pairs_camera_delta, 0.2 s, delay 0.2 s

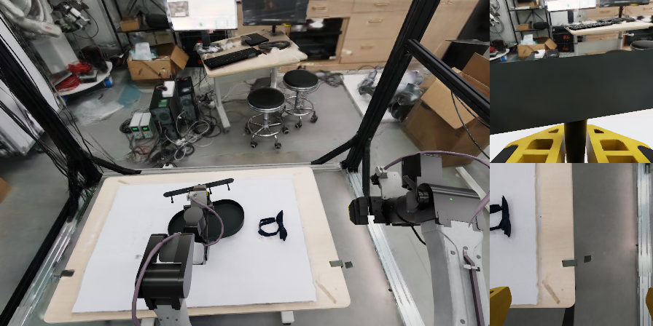R 339 130 630, 1 26 97, 100 -2 0, 94. L -163 110 899, -9 -68 73, 100 -6 7, 11. Camera 894, -3 -67 -74

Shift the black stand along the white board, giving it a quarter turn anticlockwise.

R: position x=+0 y=+0 z=+0 | L: position x=-2 y=-11 z=-15 rotation rx=+2.4 ry=-0.4 rz=-0.4 grip=-11
